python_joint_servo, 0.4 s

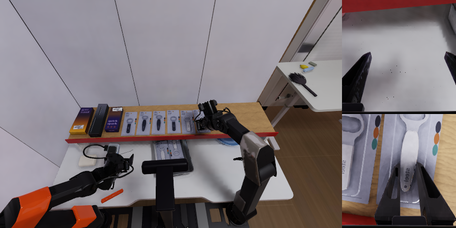R joints 23 101 -91 42 -9 12, 382 -199 165, 59 8 -80, 14 -99 0, 19. L joints -52 68 -37 9 38 -27, 238 209 139, 81 -8 -58, -10 -100 0, 92. Camera -106 -14 840, 64 -2 -77, -5 -100 -1
right.servo_j([0.393, 1.761, -1.593, 0.725, -0.153, 0.207])
right.gripper.move(0.019)
left.servo_j([-0.906, 1.185, -0.637, 0.149, 0.664, -0.468])
left.gripper.move(0.092)

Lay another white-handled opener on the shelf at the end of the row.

right.servo_j([0.387, 1.756, -1.579, 0.720, -0.148, 0.205])
right.gripper.move(0.032)
left.gripper.move(0.093)
